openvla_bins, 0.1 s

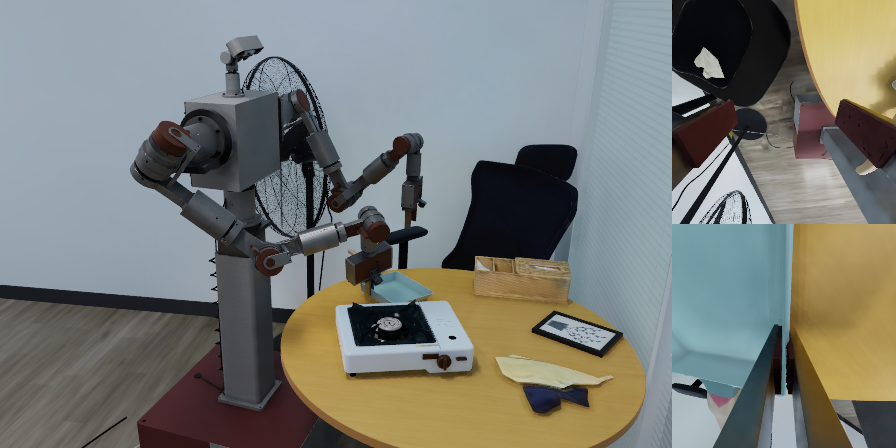R 110 216 1987, 5 81 58, -83 36 -43, 2. L 276 -10 2264, -1 95 32, -33 30 -89, 84. Camera 925, 0 -94 -34

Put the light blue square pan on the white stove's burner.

128 115 124 128 128 128 0 128 128 128 128 128 128 255
